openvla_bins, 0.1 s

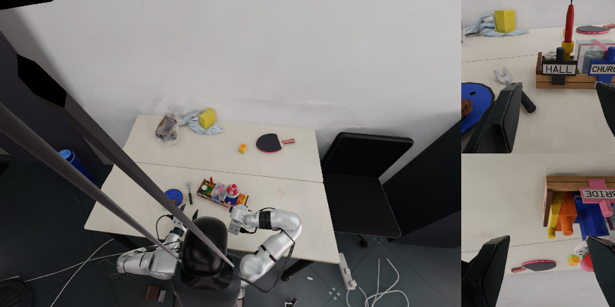R 54 253 925, 15 18 97, -92 -33 20, 62. L -189 261 987, 36 -72 59, 93 30 -21, 62. Camera 1012, 3 -62 -79

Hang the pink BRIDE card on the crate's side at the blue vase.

done
